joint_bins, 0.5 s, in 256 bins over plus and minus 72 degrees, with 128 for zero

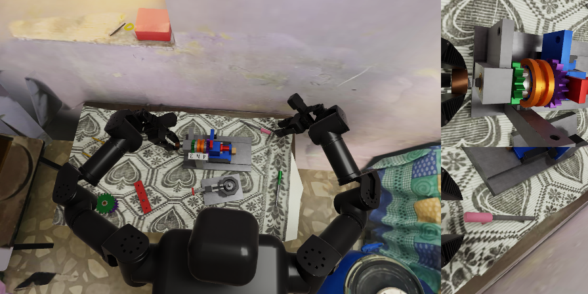R joints -63 -45 57 -77 -25 52 68, 552 -225 92, 6 56 -82, 85 -46 -25, 41. L joints -59 59 -63 -97 18 34 -77, 448 224 90, -13 -49 -86, -99 -2 16, 30. Camera 68 15 1243, 32 1 -95, 6 -100 1

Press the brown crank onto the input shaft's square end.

128 128 128 128 128 128 128 109 128 127 128 126 129 130 129 1
